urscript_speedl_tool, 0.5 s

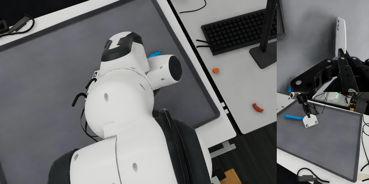R -128 945 366, -67 73 16, -70 -68 20, 3. Camera 1006, 0 94 33, 100 0 0

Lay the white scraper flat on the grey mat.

speedl(in_tool([0.000, -0.008, 0.003, -0.01, -0.01, -0.01]), a=5)
rq_move(130)
